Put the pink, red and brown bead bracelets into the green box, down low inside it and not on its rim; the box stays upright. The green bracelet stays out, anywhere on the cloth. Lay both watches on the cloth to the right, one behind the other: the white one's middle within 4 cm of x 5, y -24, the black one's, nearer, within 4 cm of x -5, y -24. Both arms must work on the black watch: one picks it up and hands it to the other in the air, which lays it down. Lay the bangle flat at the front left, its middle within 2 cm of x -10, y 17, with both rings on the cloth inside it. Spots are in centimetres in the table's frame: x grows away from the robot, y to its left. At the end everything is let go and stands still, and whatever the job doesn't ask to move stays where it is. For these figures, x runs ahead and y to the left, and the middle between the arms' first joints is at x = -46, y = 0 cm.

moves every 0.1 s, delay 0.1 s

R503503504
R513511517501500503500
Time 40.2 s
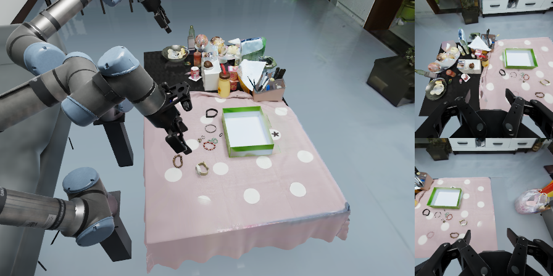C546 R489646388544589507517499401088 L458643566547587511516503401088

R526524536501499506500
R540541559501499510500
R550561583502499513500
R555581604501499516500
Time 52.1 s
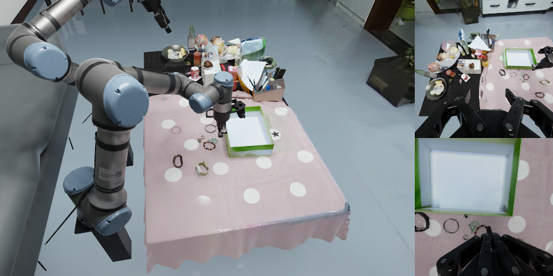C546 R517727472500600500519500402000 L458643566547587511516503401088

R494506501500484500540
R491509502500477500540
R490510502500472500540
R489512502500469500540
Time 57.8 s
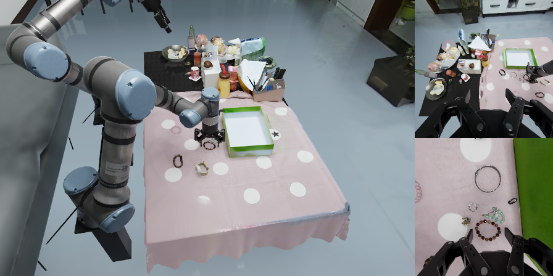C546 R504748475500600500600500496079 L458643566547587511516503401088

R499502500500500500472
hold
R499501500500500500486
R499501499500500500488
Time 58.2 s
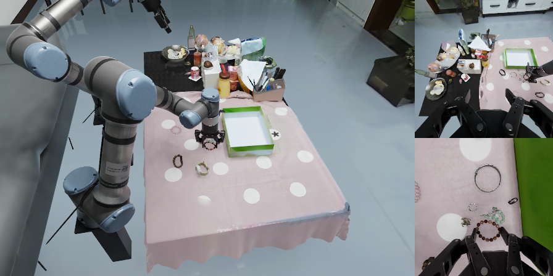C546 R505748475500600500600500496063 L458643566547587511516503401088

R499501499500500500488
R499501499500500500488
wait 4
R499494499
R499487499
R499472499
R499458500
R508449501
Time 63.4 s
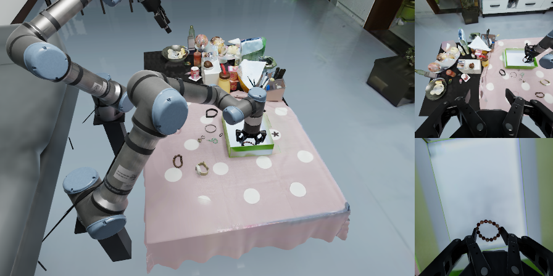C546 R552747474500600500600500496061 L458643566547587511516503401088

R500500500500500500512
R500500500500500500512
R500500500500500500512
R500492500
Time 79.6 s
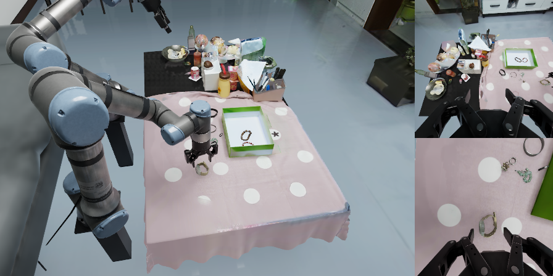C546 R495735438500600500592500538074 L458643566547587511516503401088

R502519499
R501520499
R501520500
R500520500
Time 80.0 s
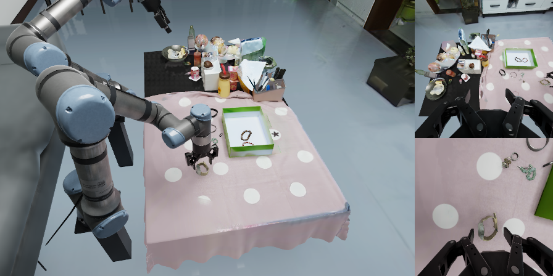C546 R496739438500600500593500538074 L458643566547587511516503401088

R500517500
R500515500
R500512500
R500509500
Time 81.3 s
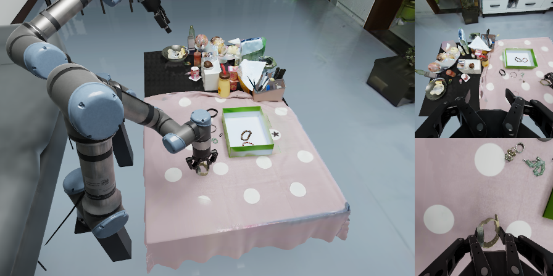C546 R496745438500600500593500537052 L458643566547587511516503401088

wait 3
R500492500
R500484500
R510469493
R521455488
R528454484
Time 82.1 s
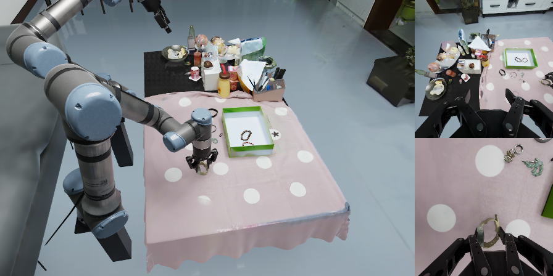C546 R496743437499600500593501537052 L458643566547587511516503401088

R532456481
R525468485
R518479490
R511487495
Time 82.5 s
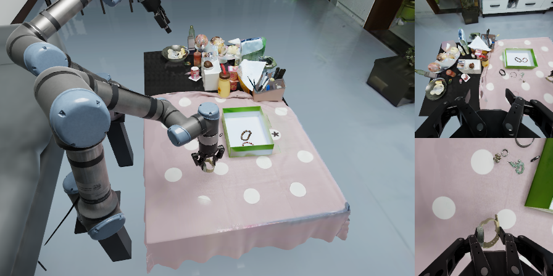C546 R503733433499600500593501537052 L458643566547587511516503401088

R506493498
R503495499
R502497500
R501497500
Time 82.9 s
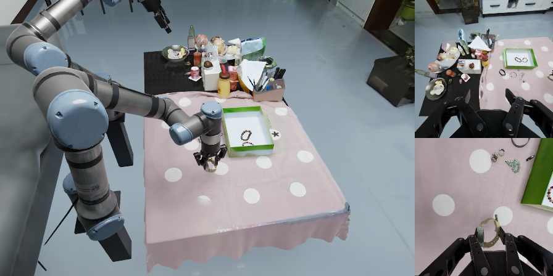C546 R505731432499600500593501537052 L458643566547587511516503401088

hold
hold
hold
hold
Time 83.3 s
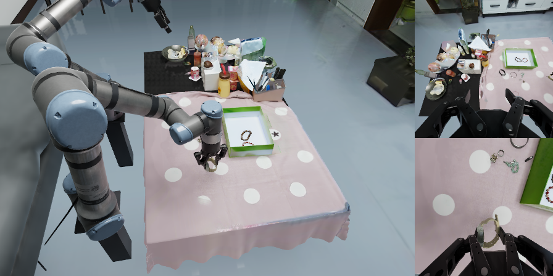C546 R505730432500600500593500537052 L458643566547587511516503401088

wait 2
R514513493
R540536477
R553548468
R547543471
R533532478
R519519486
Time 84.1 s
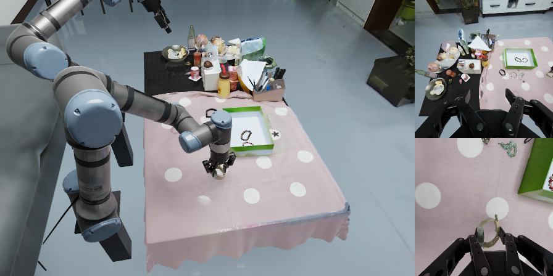C546 R515739426500600500593500537052 L458643566547587511516503401088

R509510493
R504505496
R502503498
hold
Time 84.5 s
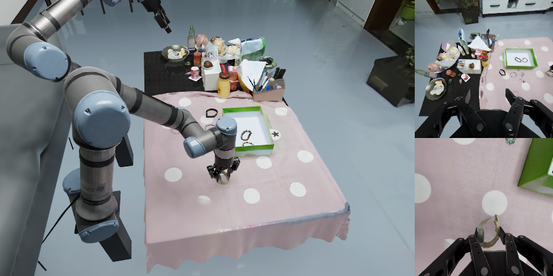C546 R518742424500600500593500537052 L458643566547587511516503401088

hold
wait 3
R500503501
R500508501
R500509501
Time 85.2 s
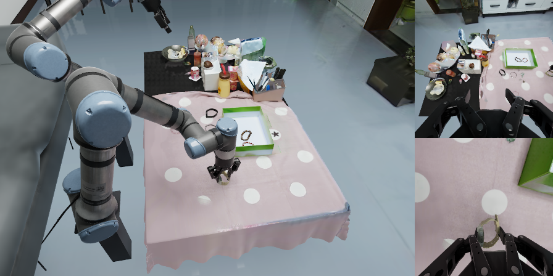C546 R519743424499600500593500537052 L458643566547587511516503401088

R499510500
R499508500
R499506500
R499503500500500500516
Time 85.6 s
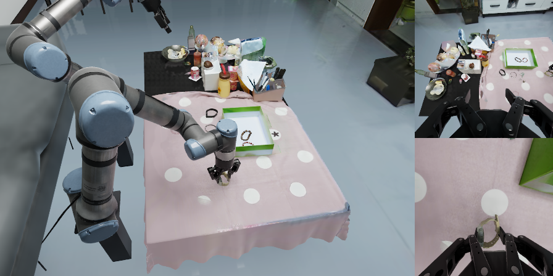C546 R519745424500600500593500537052 L458643566547587511516503401088

R499502500500500500516
R499501500500500500516
R499500500500500500516
R499492499500500500508
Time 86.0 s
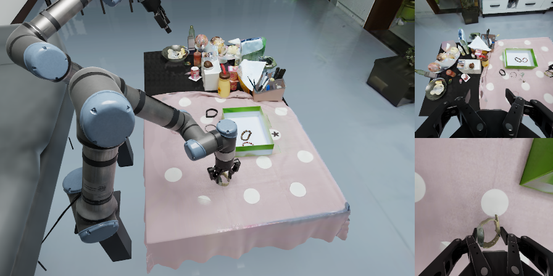C546 R519745424500600500593500537064 L458643566547587511516503401088

R499485499
R499469499
R500455499
R499449494505502501508
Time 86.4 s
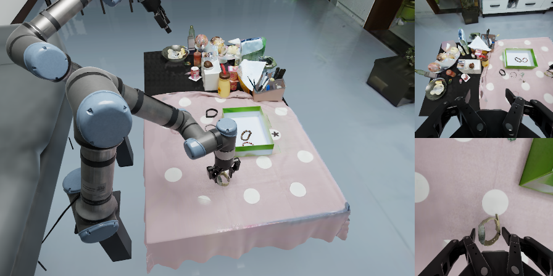C546 R518742424499600500593500537068 L458643566547587511516503401088

R498446489511503502508
R496449482518505503508
R494451476523507504508
R494459477522507504500
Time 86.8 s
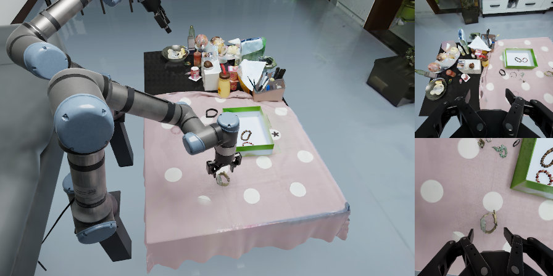C546 R518730421498600508594499535076 L458643566547587511516503401088

R495465478520507504500
R496475485515505502500
R498484490510503501500
R499490495505502500500
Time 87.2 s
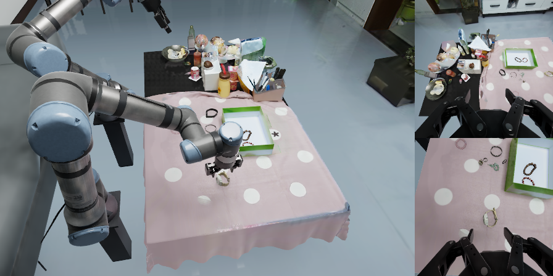C546 R516722416495597524596497529076 L458643566547587511516503401088

R500495497
R500497498
R500498499
hold
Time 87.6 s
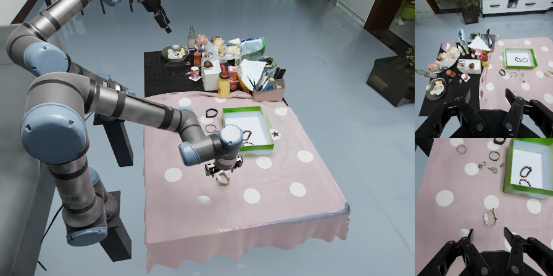C546 R516721415496596527596497528076 L458643566547587511516503401088

hold
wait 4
L503504499499500501500
L510517496497500502500
L521538490494500505500
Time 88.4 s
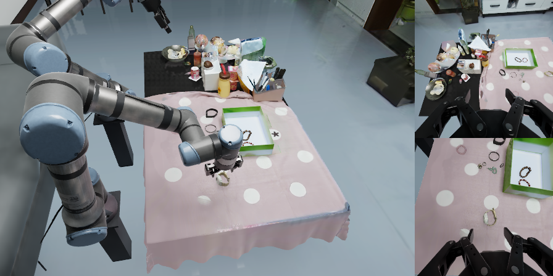C546 R516720415496596527596496528076 L458643566547588511516503401088

L534563481490500508500
L544590466488500512500
L549614448486500516500
L538595453489500514500
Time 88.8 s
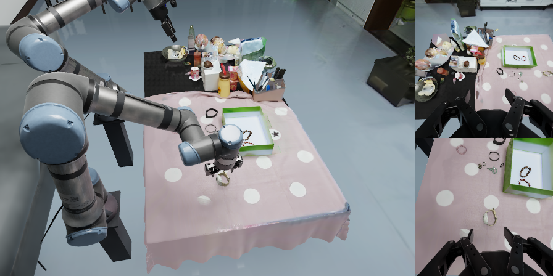C546 R516720415496596527596496528076 L465656562542591504516497401088

L534610436490500516500
L525622420492500519500
L517600432495500515500
L507613417497500517500
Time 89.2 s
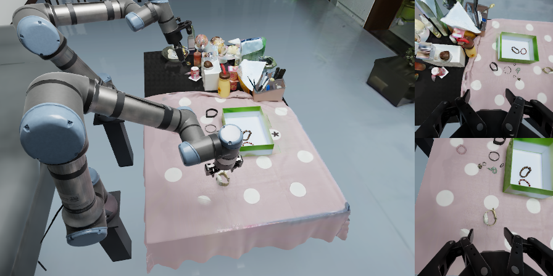C546 R516720415496596527596496528076 L475682548529595495517490402088

L501583437499500513500
L490596424500499515500
L477604415502499516500
L477584431502500513500
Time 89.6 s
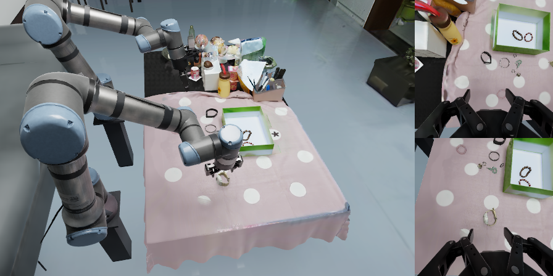C546 R516720415496596527596496528076 L476706530517598494519490402088

L467588428504500513500
L460582433505500512500
L457575439506500511500
L462560452505500508500
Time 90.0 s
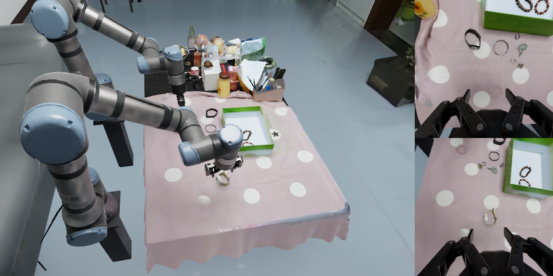C546 R516720415496596527596496528076 L469727513506600496520495402088

L472540468504500505500
L482524482502500503500
L490513491
L495506496
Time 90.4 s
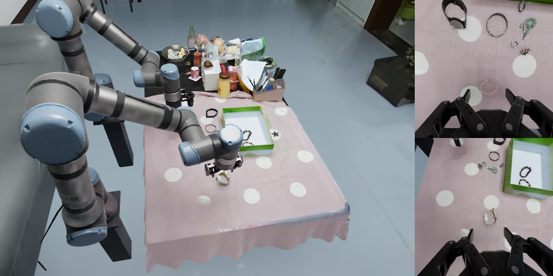C546 R516720415496596527596496528076 L462739503501600500520499402088

L497503498
L499502499
hold
hold
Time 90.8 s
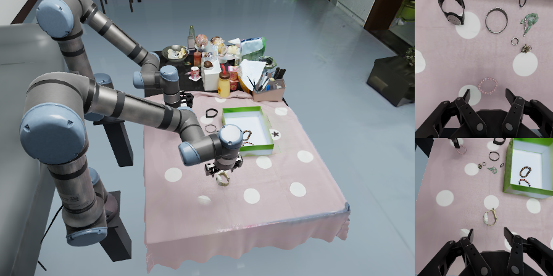C546 R516720415496596527596496528076 L461740503500600500520500402088

hold
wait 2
L500500500500500500490
L500501500500500500490
L500502500500501500490
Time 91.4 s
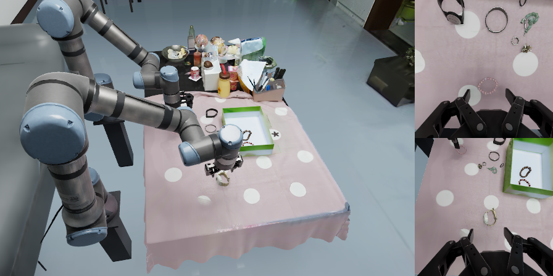C546 R516720415496596527596496528076 L461740503500600500520500402088

L500503500
L500504499500501500495
L500504499
L500504499
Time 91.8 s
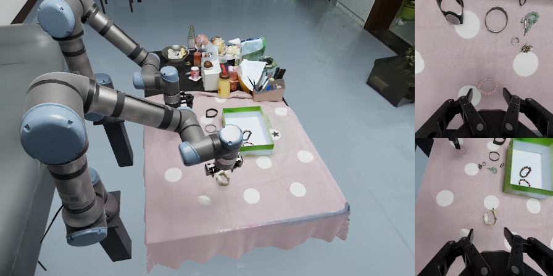C546 R516720415496596527596496528076 L461741503500600500519500402078

L500504499
L500504500
L500504500
L500504500
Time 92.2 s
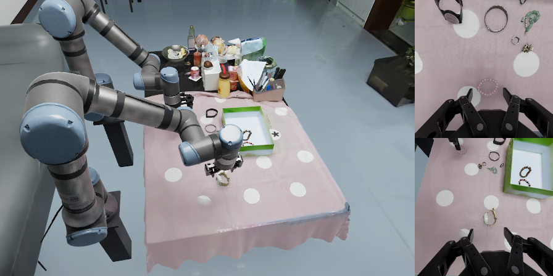C546 R516720415496596527596496528076 L461742502500600500519500402078

L500504500
L500504499
L499504499
L499504499
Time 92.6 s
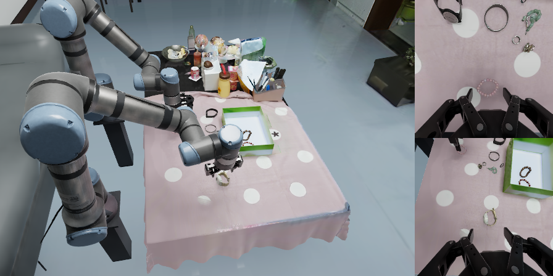C546 R516720415496596527596496528076 L461742502500600500519500402078

L499504499
L500504500
L500504500
L500504500
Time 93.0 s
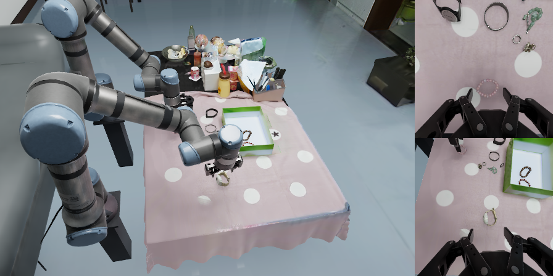C546 R516720415496596527596496528076 L461743502500600500519500402078

L500504500500501500500
L500504500
L500504500
L500504500
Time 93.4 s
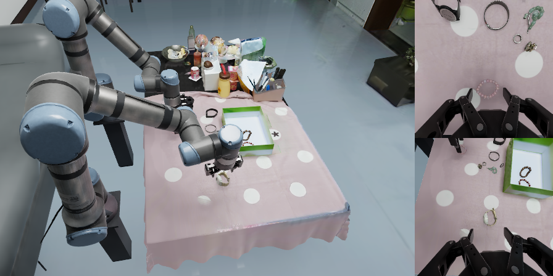C546 R516720415496596527596496528076 L461744502500600500518500402078

L499504500
L499504500
L499504500
L500504500
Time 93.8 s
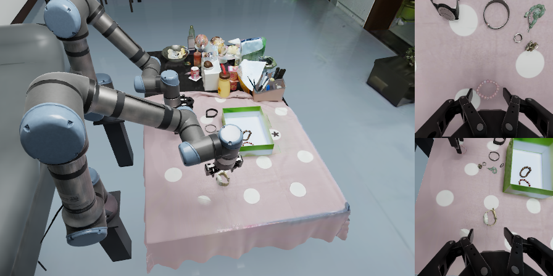C546 R516720415496596527596496528076 L461745502500600500518500402078

L500504500
L500504500
L500504500
L500504500
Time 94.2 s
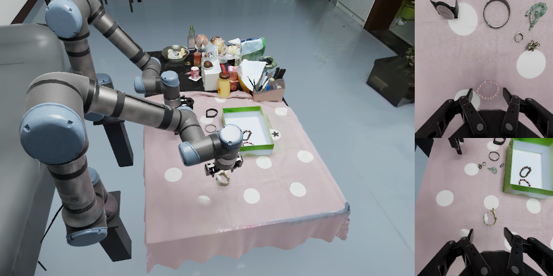C546 R516720415496596527596496528076 L461746502500600500518500402078

L500504500
L499504500
L499504500
L499504500
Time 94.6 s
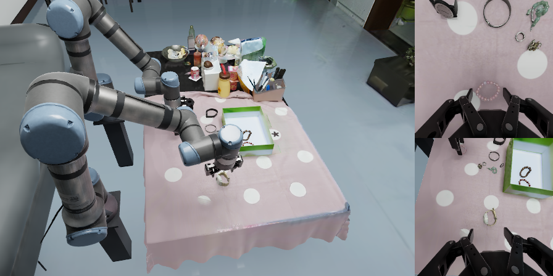C546 R516720415496596527596496528076 L461747502500600500518500402078

L500504500
L500503500
L500503500
L500503500
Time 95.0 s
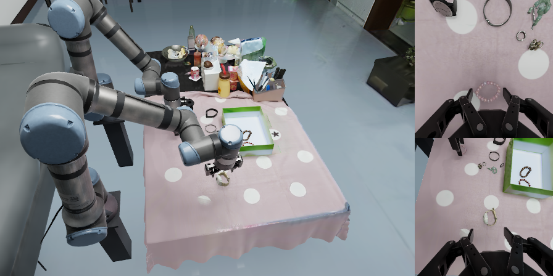C546 R516720415496596527596496528076 L461748502500600500518500402078

L500503500
L499503500
L499503500
L499503500
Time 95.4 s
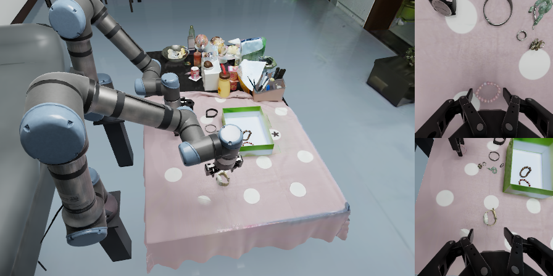C546 R516720415496596527596496528076 L461749502500600500518500402078

L500503500
L500503500
L500500500
hold
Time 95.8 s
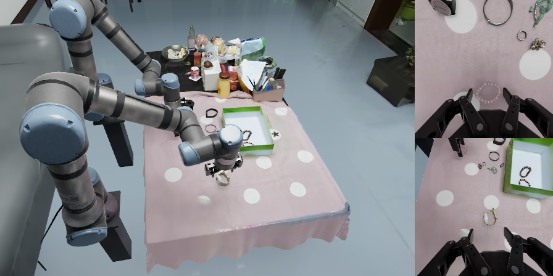C546 R516720415496596527596496528076 L461749502500600500518500402078

L499499500
L499498500
L499497500
L499496500
L500496500
L501497500
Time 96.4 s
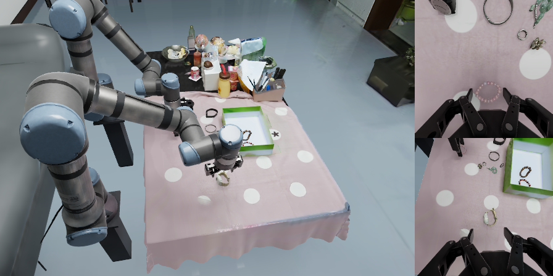C546 R516720415496596527596496528076 L461749502500600500518500402078

L501496500
L501496500
L501496500500500499471
L501497500500500500471
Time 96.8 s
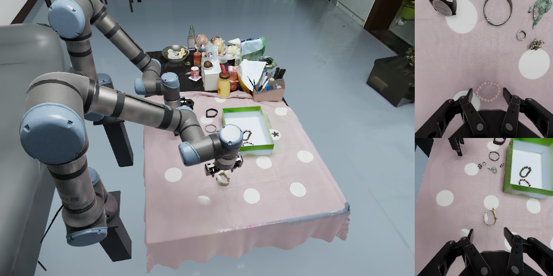C546 R516720415496596527596496528076 L461748502500600500518500402078

L501498500500500500471
hold
L500499500500500500478
L500499500500500500487
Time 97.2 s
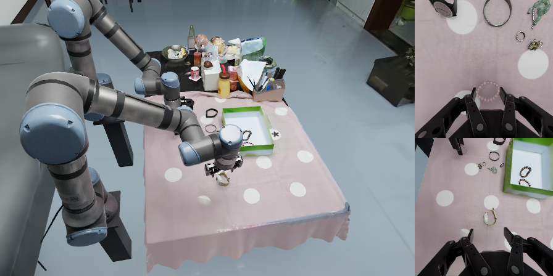C546 R516720415496596527596496528076 L461747502500600500518500402062

L500499500500500500487
L500500500500500500487
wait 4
L500493500
L501485500
L511470500
L522457500
L540448501
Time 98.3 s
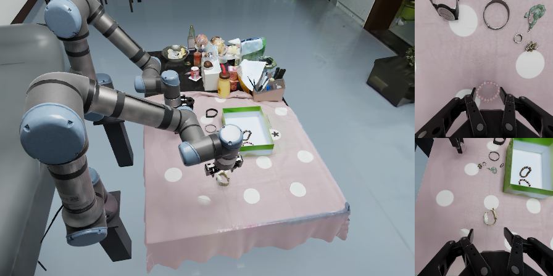C546 R516720415496596527596496528076 L462744502500600500518500402062

L553443501
L563441502
L569440502
L572441502
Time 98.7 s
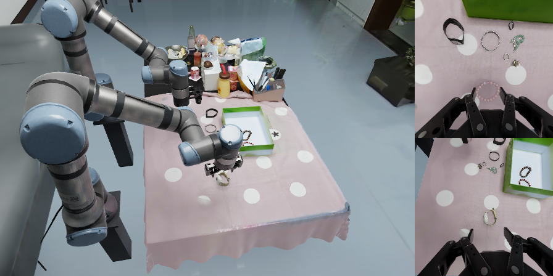C546 R516720415496596527596496528076 L474731502500600500518500402062

L555455502
L556455502
L557455502
L563450502
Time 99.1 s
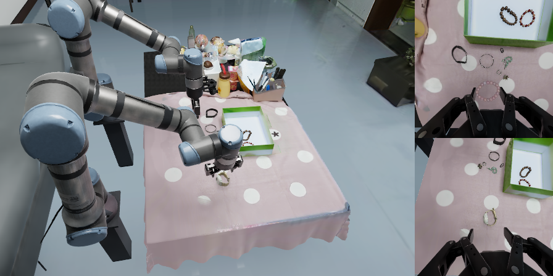C546 R516720415496596527596496528076 L489719503500600500518500402062

L569446502
L572443502
L555457502
L556456502
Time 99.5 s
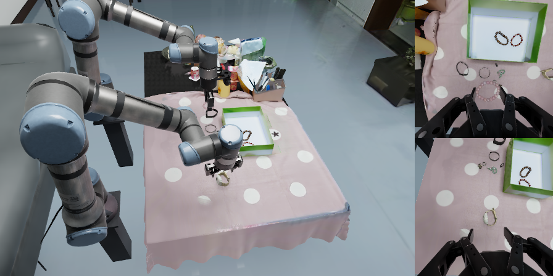C546 R516720415496596527596496528076 L505706503500600500518500402062

L557455502
L554458502
L550461501
L535472501
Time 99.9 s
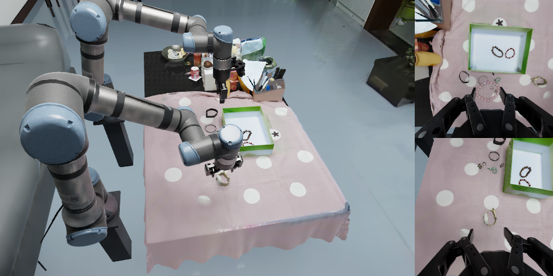C546 R516720415496596527596496528076 L518695504500600500518500402062

L522483501
L512491501
L506496501
L503499501
